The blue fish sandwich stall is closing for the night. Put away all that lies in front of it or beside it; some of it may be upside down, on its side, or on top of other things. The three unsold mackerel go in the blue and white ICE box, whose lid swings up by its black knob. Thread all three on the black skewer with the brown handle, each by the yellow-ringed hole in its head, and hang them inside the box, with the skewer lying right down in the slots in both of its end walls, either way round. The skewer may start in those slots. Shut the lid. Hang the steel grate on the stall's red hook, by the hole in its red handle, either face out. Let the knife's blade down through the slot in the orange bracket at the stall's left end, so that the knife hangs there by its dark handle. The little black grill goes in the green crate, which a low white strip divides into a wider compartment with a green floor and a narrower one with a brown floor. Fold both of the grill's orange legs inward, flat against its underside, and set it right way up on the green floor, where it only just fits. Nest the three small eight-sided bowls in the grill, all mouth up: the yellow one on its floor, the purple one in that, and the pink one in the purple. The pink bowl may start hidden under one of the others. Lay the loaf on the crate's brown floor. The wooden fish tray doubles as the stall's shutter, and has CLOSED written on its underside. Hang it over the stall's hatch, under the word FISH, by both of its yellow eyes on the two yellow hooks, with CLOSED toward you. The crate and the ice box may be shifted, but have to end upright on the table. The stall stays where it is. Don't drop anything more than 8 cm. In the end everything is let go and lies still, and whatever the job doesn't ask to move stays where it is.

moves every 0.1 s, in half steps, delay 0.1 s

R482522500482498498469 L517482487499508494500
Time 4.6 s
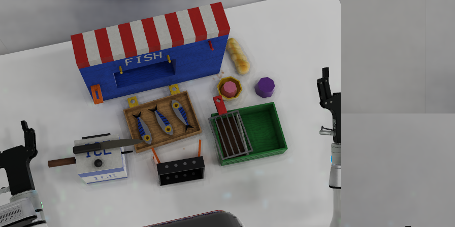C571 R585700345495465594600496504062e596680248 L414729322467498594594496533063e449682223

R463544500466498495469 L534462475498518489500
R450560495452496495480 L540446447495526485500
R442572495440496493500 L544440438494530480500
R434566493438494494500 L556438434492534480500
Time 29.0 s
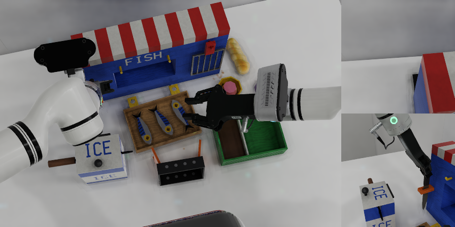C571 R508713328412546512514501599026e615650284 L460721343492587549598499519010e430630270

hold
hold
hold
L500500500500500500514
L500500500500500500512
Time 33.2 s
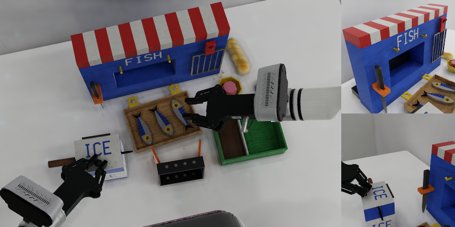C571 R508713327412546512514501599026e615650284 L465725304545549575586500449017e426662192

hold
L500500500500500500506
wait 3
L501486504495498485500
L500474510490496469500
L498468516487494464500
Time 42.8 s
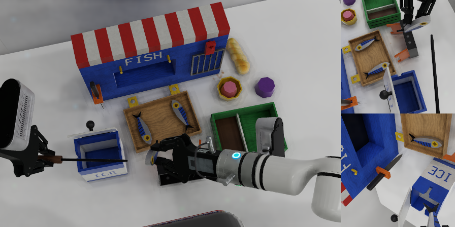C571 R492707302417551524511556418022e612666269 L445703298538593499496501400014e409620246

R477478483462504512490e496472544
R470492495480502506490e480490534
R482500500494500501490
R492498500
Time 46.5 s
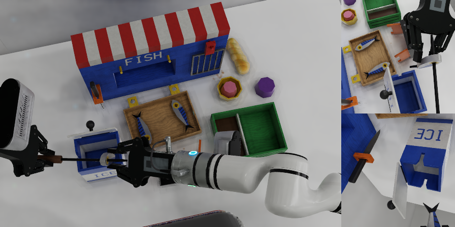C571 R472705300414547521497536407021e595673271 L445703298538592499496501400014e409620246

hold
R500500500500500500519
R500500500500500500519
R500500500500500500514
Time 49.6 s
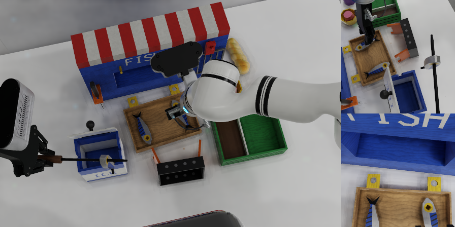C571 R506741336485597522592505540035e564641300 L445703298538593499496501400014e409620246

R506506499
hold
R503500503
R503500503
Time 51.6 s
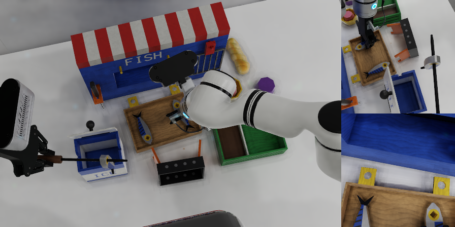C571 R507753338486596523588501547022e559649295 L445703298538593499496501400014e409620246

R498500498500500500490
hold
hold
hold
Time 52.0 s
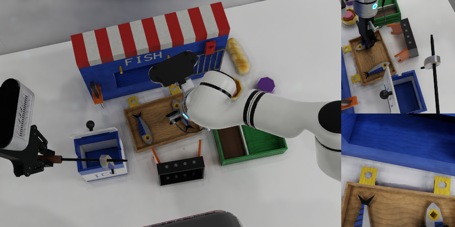C571 R507753338486596523588501547022e559649295 L445703298538593499496501400014e409620246

hold
R500474500
R500448500
R492434490506490518490
R484432470511482535490
R490438453512478546490
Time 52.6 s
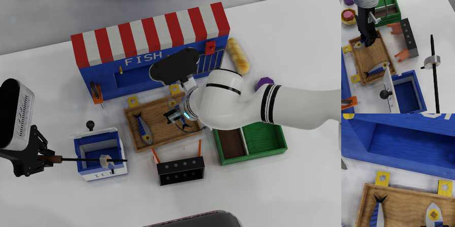C571 R504742335476594525586508551022e570645299 L445703298538593499496501400014e409620246

R487440450517476553490
R486442442518476555490
R487442440518476555490
R483442439518478555490
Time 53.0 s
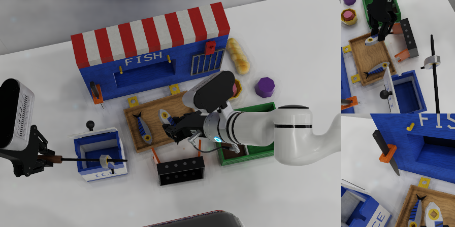C571 R500731325443577527570528566022e597648295 L445703298538593499496501400014e409620246

R485444439518480555490
R483444437520482558490
R484444441520484556490
R481444438520484556490
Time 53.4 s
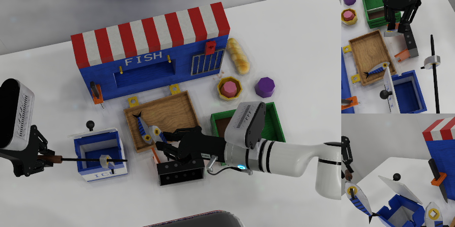C571 R495717311411538524539541582022e613660277 L445703298538593499496501400014e409620246

R477438438522484558490
R480448442519488553490
R481452449518490547490
R472470467512494531490
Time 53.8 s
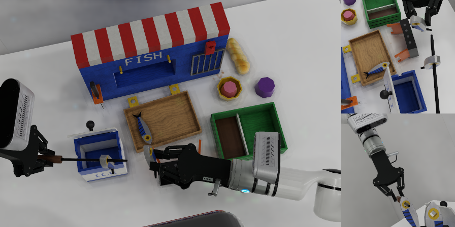C571 R491705299401497516514537592022e607670268 L445703298538593499496501400014e409620246

R463486482504496517490
R475492492503498507490
R490494498
hold
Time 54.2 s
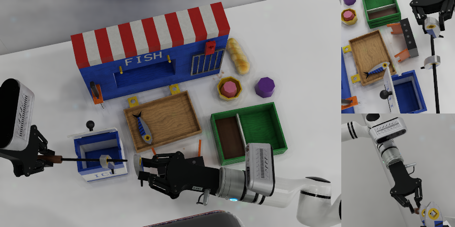C571 R486703295402486514508535593022e599675266 L445703298538593499496501400014e409620246

hold
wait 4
R496502501
R489504502
R489502502
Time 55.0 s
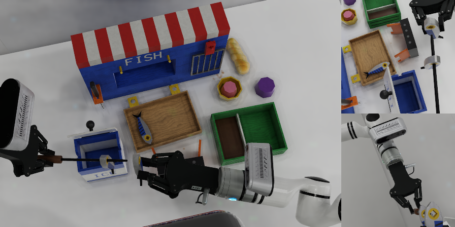C571 R485703295402486514508535593022e598675266 L445703298538593499496501400014e409620246

R490500500
R489502502
R487502501
R487502501
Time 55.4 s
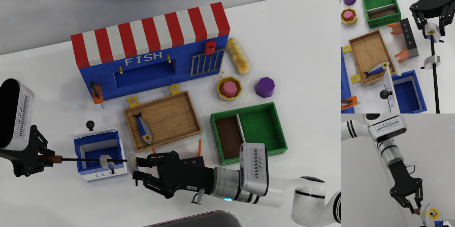C571 R483703295402486514508535593022e596675266 L445703298538593499496501400014e409620246

R487502501
R487502501
R487502501
R485502501
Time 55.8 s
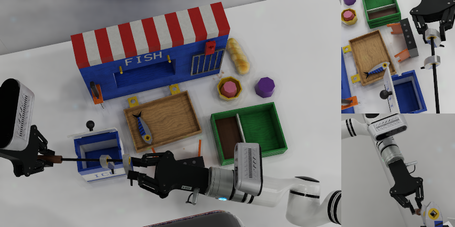C571 R481703295402486514508535593022e594676267 L445703298538593499496501400014e409620246

R485502501
R485502501
R485502503
R485502501
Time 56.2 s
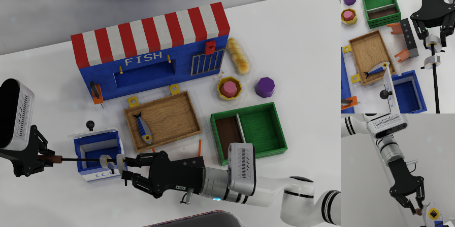C571 R479703295402486514508535593022e592676267 L445703298538593499496501400014e409620246

R485502501
R485502501
R485502501
R485502501
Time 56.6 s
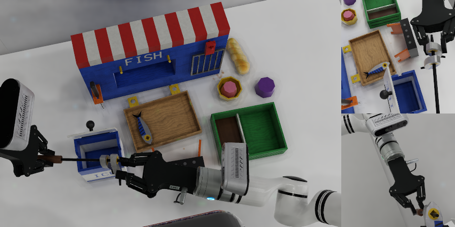C571 R475704295402486514508535593022e589677267 L445703298538593499496501400014e409620246

R485502501
R485502501
R485502501
R485502501
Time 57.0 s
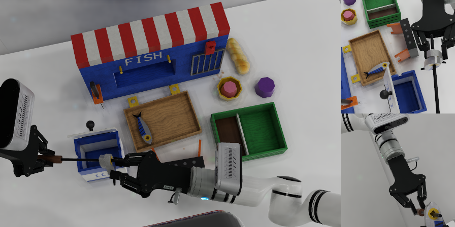C571 R473704295402486514508535593022e587677267 L445703298538593499496501400014e409620246

R485502501
R485502501e481498510
R485502501e481496512
R485502501
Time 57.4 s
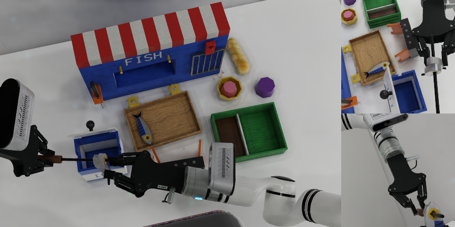C571 R470705296402486514508534593022e584677268 L445703298538593499496501400014e409620246

R492500500
hold
hold
hold
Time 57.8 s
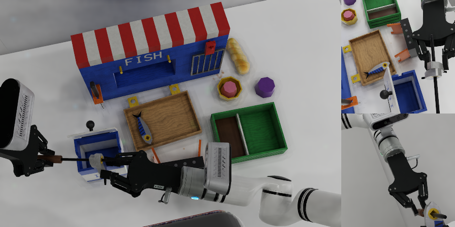C571 R469705296402486514508535593022e582677269 L445703298538593499496501400014e409620246

hold
R500500500502500500514
R500500500502500500513
R498500500500500500510
R500500500
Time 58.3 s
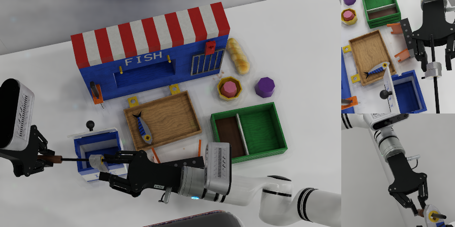C571 R469705296402486514508534594033e582677269 L445703298538593499496501400014e409620246

R500500500
hold
hold
hold
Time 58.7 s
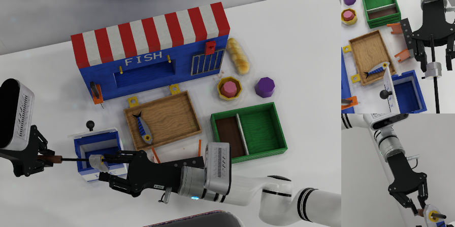C571 R469705296402486514508534594034e582677269 L445703298538593499496501400014e409620246

hold
R527502498
R552502497
R569510503
R572512506499502496500
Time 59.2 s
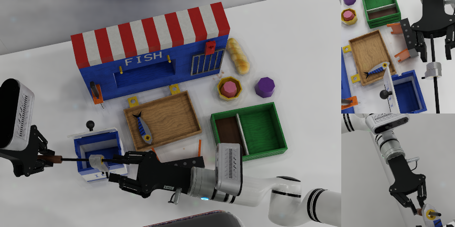C571 R473704295402485514508534594034e586677269 L445703298538593499496501400014e409620246

R547536539489504475500
R519558570479504456500
R505564587477508448500
R500566590478510444500
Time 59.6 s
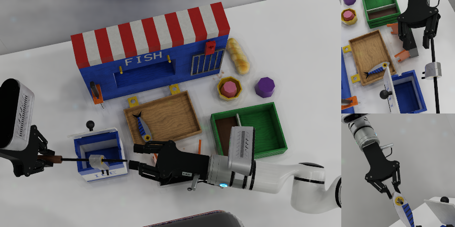C571 R482713305402508517518542589034e597670275 L445703298538593499496501400014e409620246

R499564580478512444500
R500560574480516442500
R502556558480520442500
R501552549482522445500
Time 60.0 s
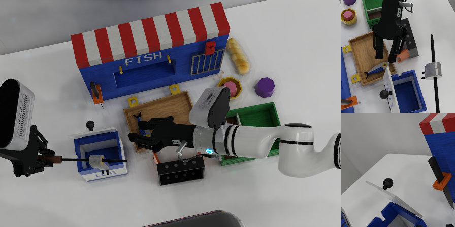C571 R482727321416550522546544577034e594657290 L445703298538593499496501400014e409620246

R503546533483528447500
R505544524485532448500e381444537
R507540506486534454500e374448523
R506528510493532457500
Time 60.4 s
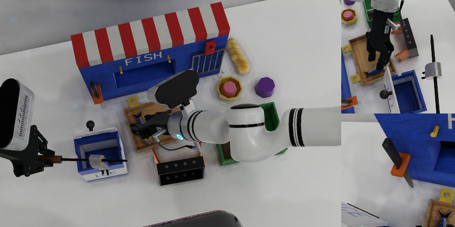C571 R484738328448580529577530557034e575647298 L445703298538593499496501400014e409620246

R505524495493528468500
R504518491493522474500
R503510495497512485500
R498504498
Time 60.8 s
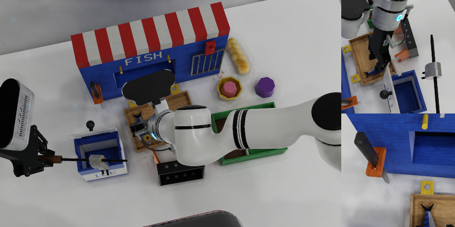C571 R485742329472590532591513540034e556643297 L445703298538593499496501400014e409620246

hold
hold
hold
hold
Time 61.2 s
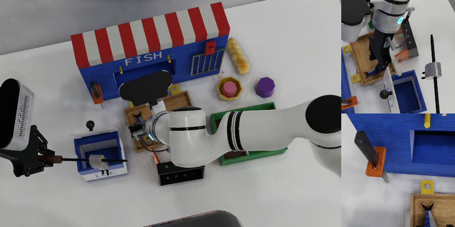C571 R485742329473591533591512539034e554644295 L445703298538593499496501400014e409620246

R498520502
R495540503
R498540500
R498532500
R500526502
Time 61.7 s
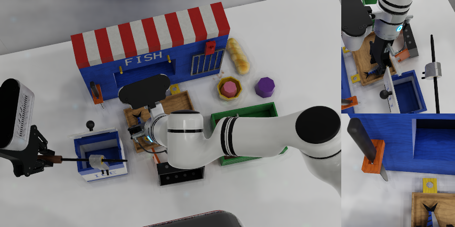C571 R484748329473591533591512540034e552647293 L445703298538593499496501400014e409620246

R500524500
R500514500498502502477
R500506498498502502477
R500502500500500500486
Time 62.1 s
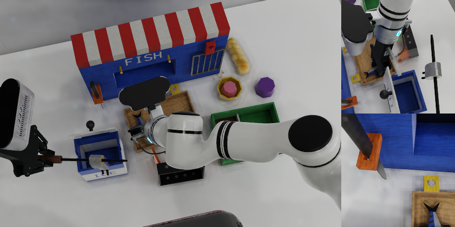C571 R484752330473591532591513539024e550649291 L445703298538593499496501400014e409620246

R502502500500500500490
R502502500500500500490
R502500500500500500490
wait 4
R502476500
R502450500
R499444504504516519490
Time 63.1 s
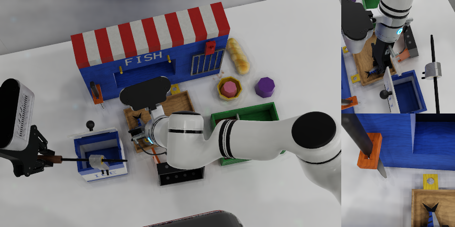C571 R484749329473591532591513539022e553649292 L445703298538593499496501400014e409620246

R500450502508530539490
R510468494508534547490
R506472493508540555490
R508474483503542560490
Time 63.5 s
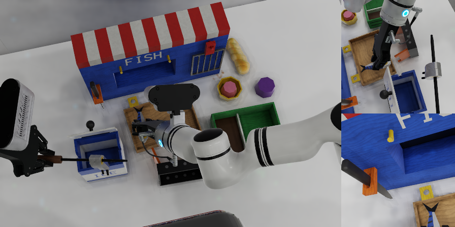C571 R484740329457579544590539517022e568652294 L445703298538593499496501400014e409620246

R507470477496540565490
R508466471485536568490
R511462470478532571490
R512454464466526568490e577542402
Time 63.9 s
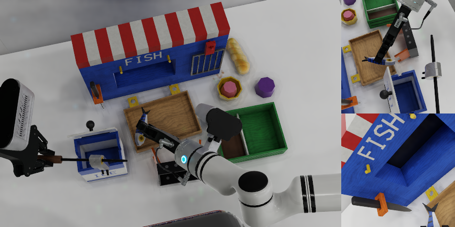C571 R486734325441559555567574493022e586670280 L445703298538593499496501400014e409620246

R512448456456522568490e567522410
R514436456447520562490
R518438449436516556490
R516428444428512546490
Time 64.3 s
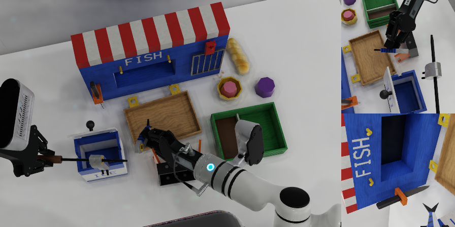C571 R488721314424542549515586451022e602675262 L445703298538593499496501400014e409620246

R519428441424512536490
R512432445433508526490
R510440453438506519490
R493460474462504512490
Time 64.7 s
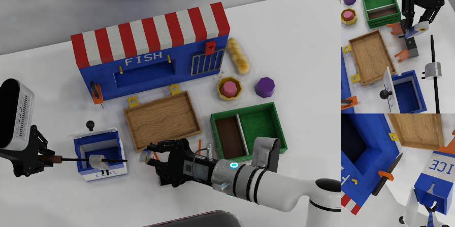C571 R490708302416544533491548413022e612667267 L445703298538593499496501400014e409620246

R478480487482500506490
R480492496491500502490
R491494502
R498496502
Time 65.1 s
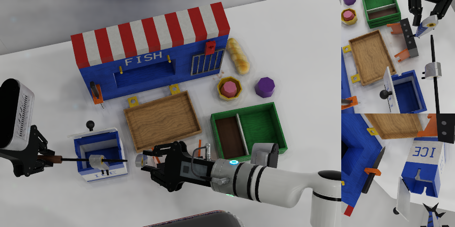C571 R488704299415545527488535407022e612664272 L445703298538593499496501400014e409620246

R498496502
R496496501
R498496502
R498496502
hold
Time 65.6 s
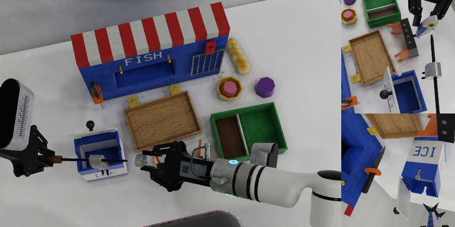C571 R488704299415545527488535407022e612664272 L445703298538593499496501400014e409620246

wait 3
R494502501502502502490
R487502501
R488504499500504502490
R492504500
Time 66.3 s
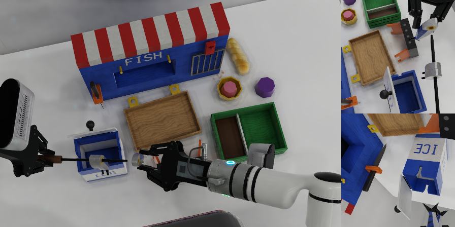C571 R486704299415543529487535407022e611666271 L445703298538593499496501400014e409620246

R492504500
R492504500
R488502499
R487502501
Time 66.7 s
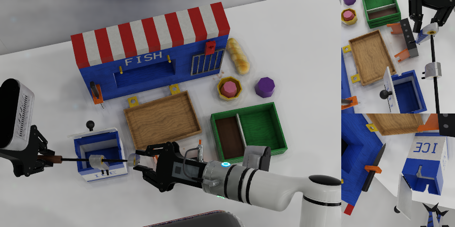C571 R484704299415543529486535407022e609668270 L445703298538593499496501400014e409620246

R487502501
R489502502
R487500501
R485502501
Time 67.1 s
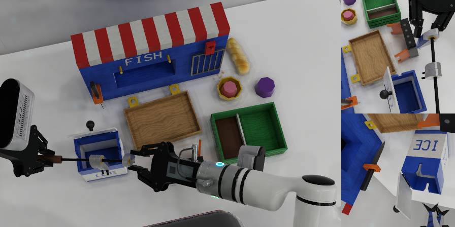C571 R482704299415543529486535407022e606669271 L445703298538593499496501400014e409620246

R486502499
R487502501
R487502501
R487502501
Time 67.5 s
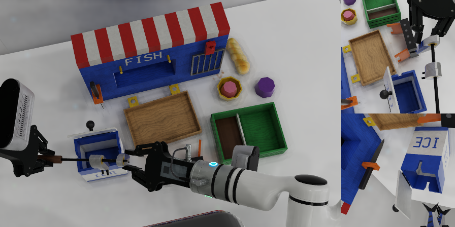C571 R479705299415543529486535407022e604670271 L445703298538593499496501400014e409620246

R486500499
R485502501
R487502501
R487502501
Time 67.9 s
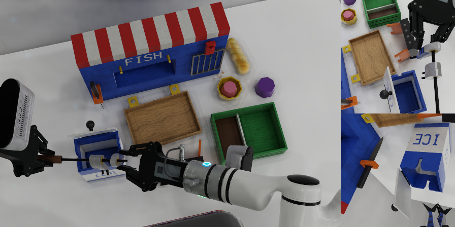C571 R477705299415543529486535407022e601671272 L445703298538593499496501400014e409620246

R485502501
R486500499
R487502501
R485502501
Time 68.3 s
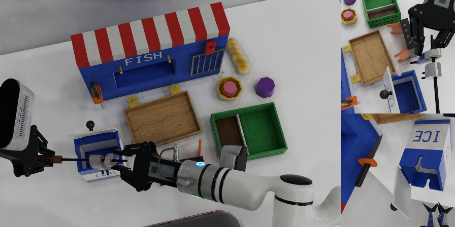C571 R474705299415543529486535407022e598672272 L445703298538593499496501400014e409620246

R485502501
R492500498
hold
hold
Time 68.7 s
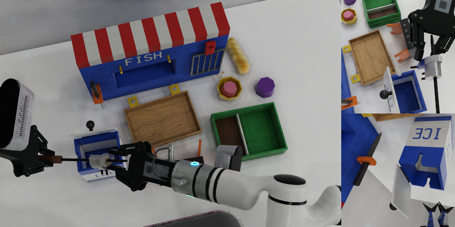C571 R472706300415543530486535407022e596672272 L445703298538593499496501400014e409620246

hold
hold
R500500500500500500516
R500500500500500500516
R500500500500500500512
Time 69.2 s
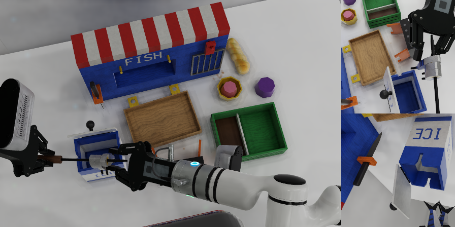C571 R472706300415543530486535407029e596672272 L445703298538593499496501400014e409620246

hold
hold
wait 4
R527502500
R554502498
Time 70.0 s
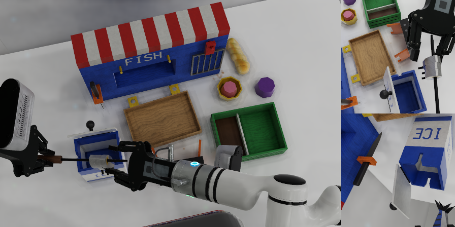C571 R473705299415543529486535407036e598672272 L445703298538593499496501400014e410620246

R574512506498504498515 L497512516496486507490
R577514511497504497515 L491524533495470515490
R586524536491510494509 L496524538499470514490
R596532558485518493500 L499520533499476512490
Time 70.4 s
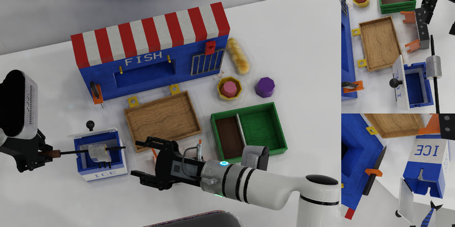C571 R484706300415543530484534407050e608668269 L444705301533595501509498400014e410620248

R599536571483522492500 L498512518498488508490
R598538573482522490500 L502502509
R596540577482524490500
R591538578482526490500
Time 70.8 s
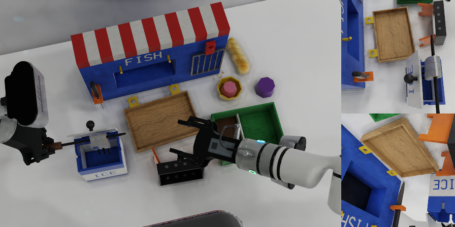C571 R506714315423553537471522407051e620658271 L443708305527596503519498402014e412620250

R589540579481528492500
R588538583483528492500
R584540584481530492500e503460533
R579542585481532492500
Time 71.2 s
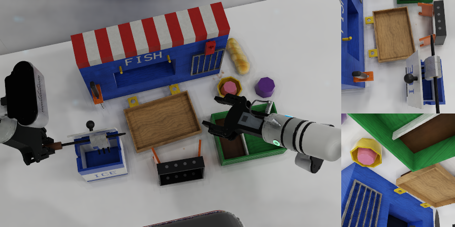C571 R524722331435562543452510413051e623650275 L443708305527596503519498402014e412620250

R572544590484536490500
R567548593481538492500
R551550593481542494500
R546552598483546492500
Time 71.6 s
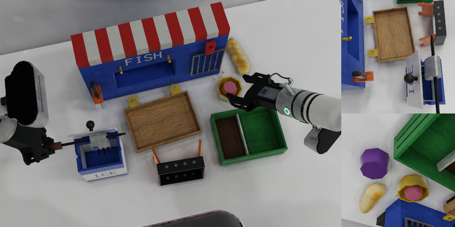C571 R539732349451572549431502428051e618647283 L443708305527596503519498402014e412620250

R524552587485546495500
R512550585487544495500
R497540561490532498500
R494528544492524498500
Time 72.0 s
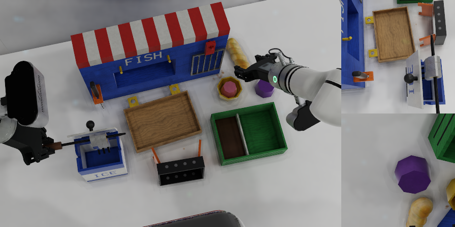C571 R545743368471579554411499454051e604652290 L443708305527596503519498402014e412620250

R497514522496514499500
R496502509
R500500502
hold
